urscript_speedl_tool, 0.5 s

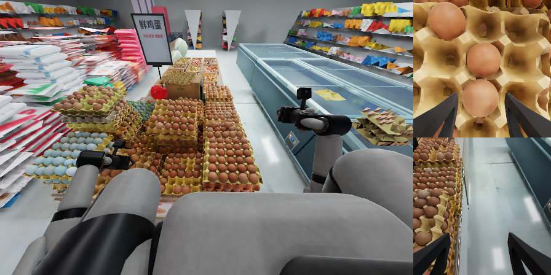R 384 317 482, 8 41 91, 100 0 -8, 60. L -425 553 338, 3 88 48, 100 -1 -5, 49. Base. Camera 738, 0 72 70, 100 -1 0

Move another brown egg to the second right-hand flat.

speedl(in_tool([0.000, 0.000, 0.000, 0.00, 0.00, 0.00]), a=5) # right
rq_move(86) # right
speedl(in_tool([-0.015, -0.003, 0.016, 0.00, 0.00, 0.00]), a=5) # left
rq_move(120) # left
set_base([0.000, 0.000, 0.000])
